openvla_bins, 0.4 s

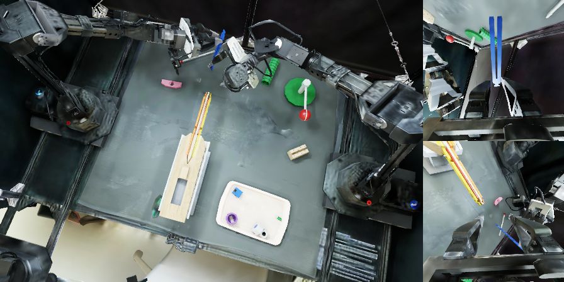R 18 -204 837, -74 18 65, -53 -75 -40, 61. L 22 -324 864, 91 -5 42, -29 -79 54, 20. Camera 936, 0 -25 -97

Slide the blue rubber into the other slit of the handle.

128 128 128 128 128 128 255 134 132 141 76 148 131 0
